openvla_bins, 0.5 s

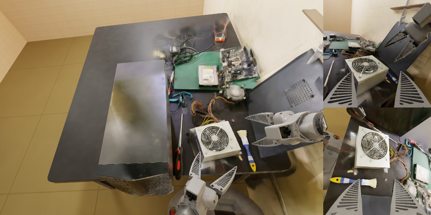R 353 88 663, -24 17 95, -19 -97 13, 89. L 198 198 620, 57 -51 65, 82 24 -52, 119. Camera 768, -10 -55 -83

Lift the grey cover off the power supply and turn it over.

124 130 135 129 126 127 188 127 122 141 133 125 123 252
